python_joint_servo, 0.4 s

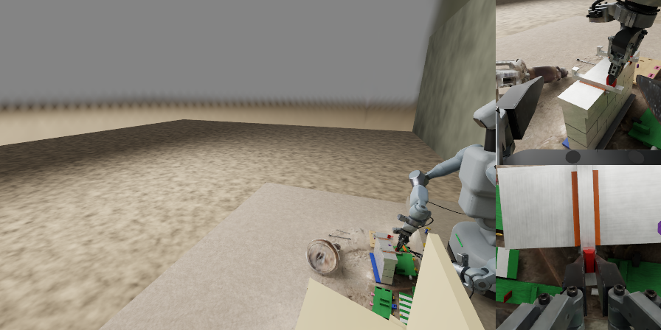R joints -10 86 -72 80 124 -8 69, 369 123 226, 25 4 -97, 16 -99 0, 10. L joints 103 -46 -32 -81 -37 -43 46, 289 285 341, 69 -71 -16, -72 -69 -6, 81. Camera 602 1836 1219, 44 -86 -28, -89 -45 0
right.servo_j([-0.179, 1.508, -1.252, 1.394, 2.165, -0.136, 1.211])
right.gripper.move(0.010)
left.servo_j([1.792, -0.808, -0.550, -1.419, -0.649, -0.746, 0.811])
left.gripper.move(0.081)

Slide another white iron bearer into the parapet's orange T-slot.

right.servo_j([-0.187, 1.516, -1.217, 1.355, 2.148, -0.176, 1.201])
right.gripper.move(0.000)
left.gripper.move(0.080)
